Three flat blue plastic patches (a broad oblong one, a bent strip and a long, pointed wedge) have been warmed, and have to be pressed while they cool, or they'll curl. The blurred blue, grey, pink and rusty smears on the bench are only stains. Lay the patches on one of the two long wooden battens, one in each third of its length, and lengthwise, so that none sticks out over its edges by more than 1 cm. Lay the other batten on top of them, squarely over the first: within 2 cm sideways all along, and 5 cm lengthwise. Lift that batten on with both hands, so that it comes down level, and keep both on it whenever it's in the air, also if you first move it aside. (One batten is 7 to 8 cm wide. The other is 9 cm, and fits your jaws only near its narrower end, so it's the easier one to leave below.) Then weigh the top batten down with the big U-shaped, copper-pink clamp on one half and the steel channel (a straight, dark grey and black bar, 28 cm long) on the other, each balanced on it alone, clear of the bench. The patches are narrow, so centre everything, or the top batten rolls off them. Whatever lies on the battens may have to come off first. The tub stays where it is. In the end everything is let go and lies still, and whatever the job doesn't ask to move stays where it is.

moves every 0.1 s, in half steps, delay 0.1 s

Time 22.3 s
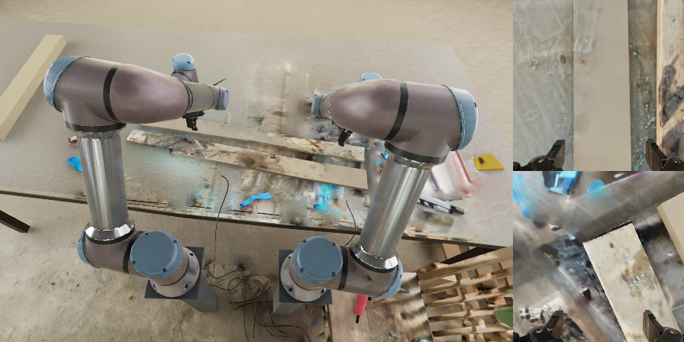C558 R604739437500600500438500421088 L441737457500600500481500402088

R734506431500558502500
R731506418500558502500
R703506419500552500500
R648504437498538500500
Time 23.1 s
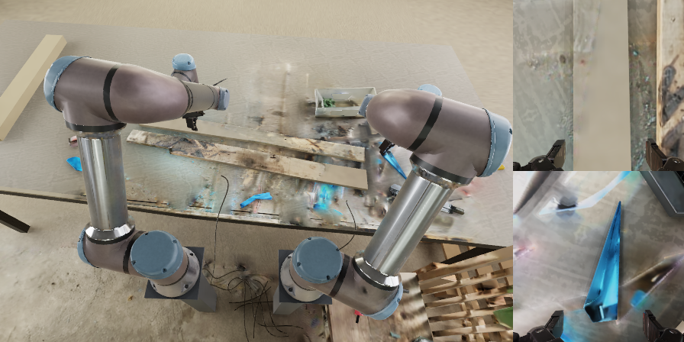C558 R645740424500600500414500448088 L441737457500600500481500402088

R504502496
hold
hold
hold
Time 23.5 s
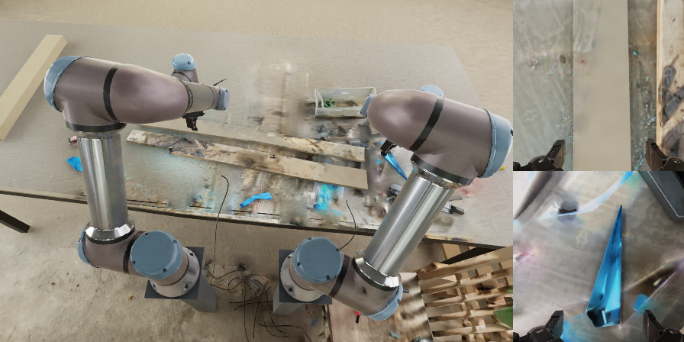C558 R646740424500600500414500449088 L441737457500600500481500402088

hold
hold
R498506500500500500485
R498510500500500500485
R498512500500500500485
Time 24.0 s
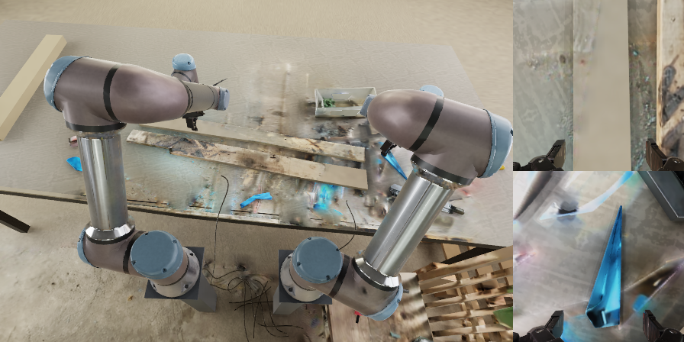C558 R646740424500600500414500449088 L441737457500600500481500402088

R500514500
R500514500
R500514500
R500514498
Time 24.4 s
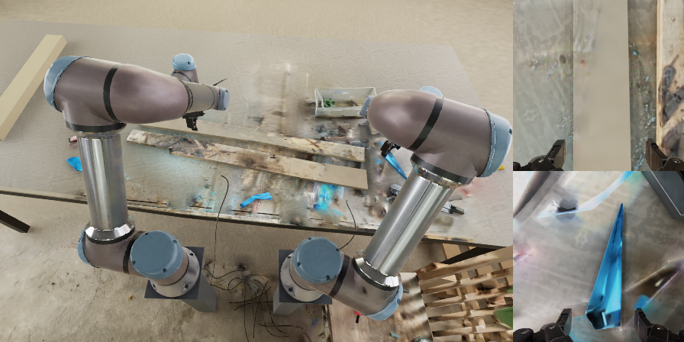C558 R646742424500600500414500449073 L441737457500600500481500402088

R500512498
R500512498
R500510498
R500510498
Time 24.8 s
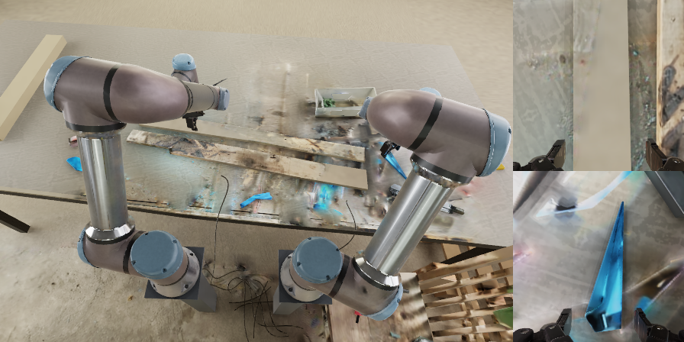C558 R646743424500600500414500449073 L441737457500600500481500402088

R500510498
R500510498
R500510498
R500510498
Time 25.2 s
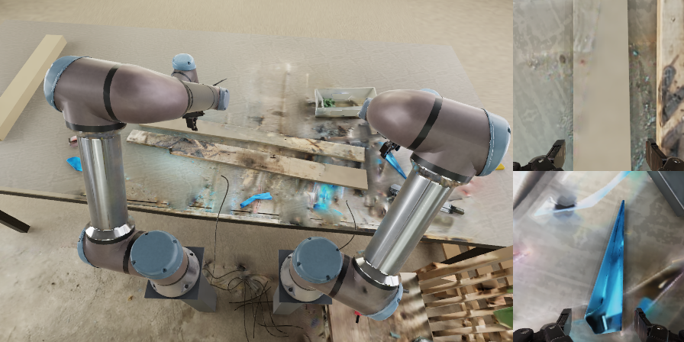C558 R646744424500600500414500449073 L441738457500600500481500402088

R500510498
R500510498
R500508498
R500506498
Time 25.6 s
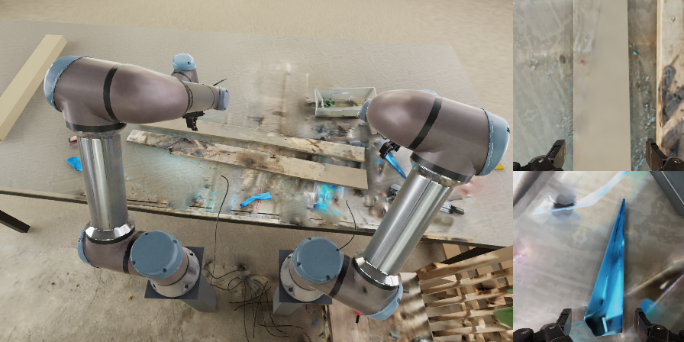C558 R646745424500600500414500449073 L441738457500600500481500402088

R500504498
hold
hold
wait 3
R500500502500500500460
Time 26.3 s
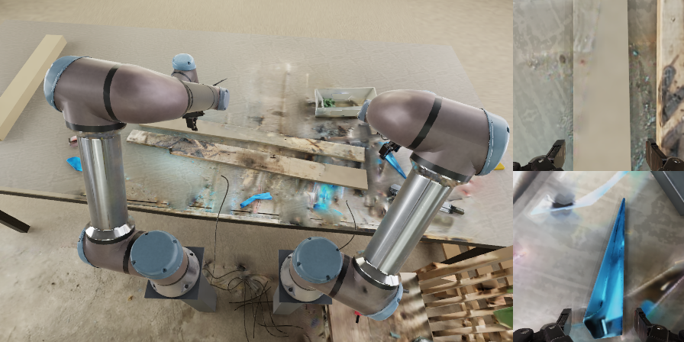C558 R646746423500600500414500449073 L441738457500600500481500402088

R500500502500500500460
R500500502500500500460
hold
R500498502500500500460
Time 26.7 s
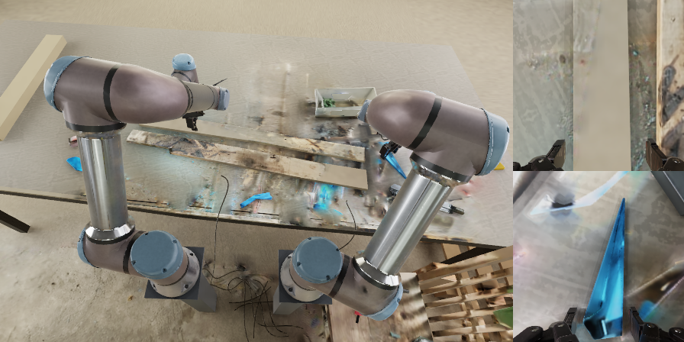C558 R646746423500600500414500449054 L441738457500600500481500402088

R500498502502500500460
R500498500500500500460
R500498500500500500460
R500498500500500500460
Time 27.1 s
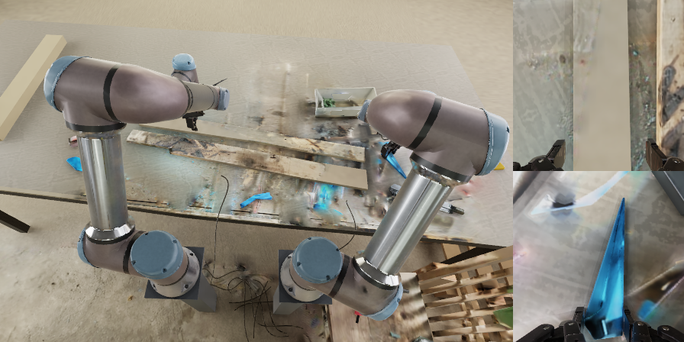C558 R646746423500600500414500449045 L441738457500600500481500402088

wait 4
R500486500
R500476500
R500464500
R500458500
R500454502
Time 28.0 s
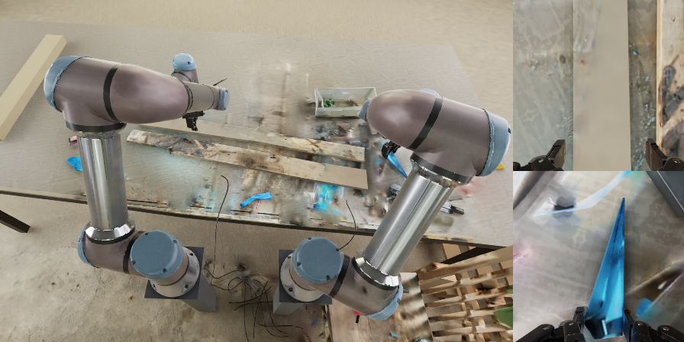C558 R646743423500600500414500449045 L441738457500600500481500402088

R500452502
R500460500
R500472500
R500482500
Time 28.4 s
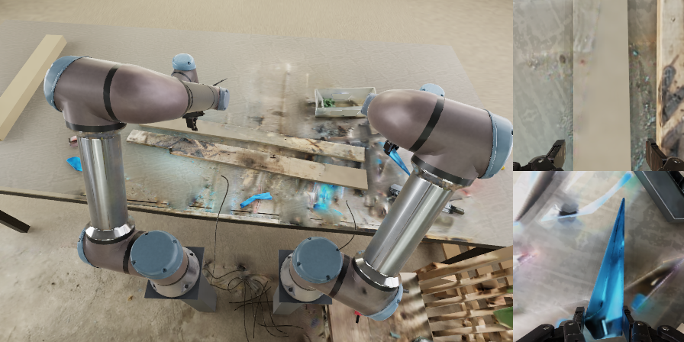C558 R646738423500600500414500449045 L441738457500600500481500402088

R500490500
R500496500
hold
hold
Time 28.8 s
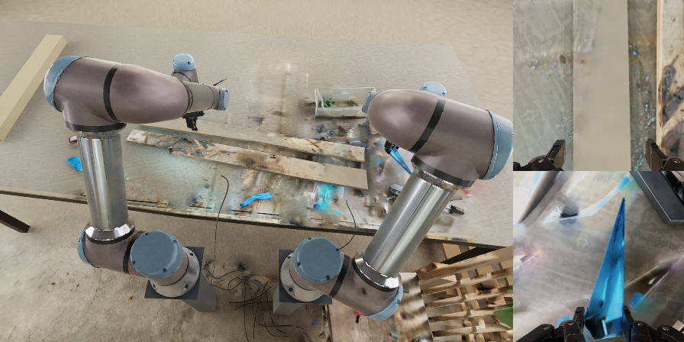C558 R646736423500600500414500449045 L441738457500600500481500402088

hold
R482498505500496500490
R433496516500484500490
R357494527500466500490
R275494528500446500490
R201494518500428500490
R248496508500438500490
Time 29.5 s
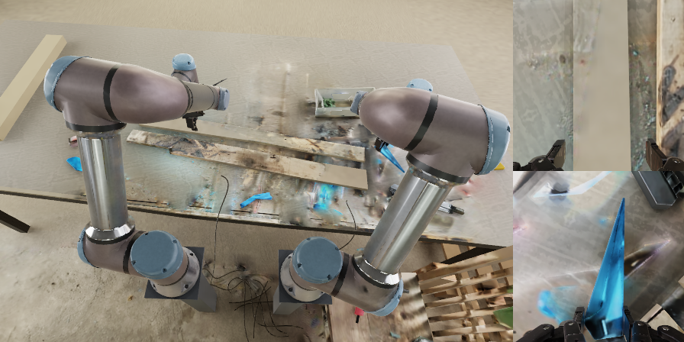C558 R632735426500600500421500439045 L441738457500600500481500402088

R216496483500428500490
R292498479500446500490
R259500453500436500490
R239504424500426500490
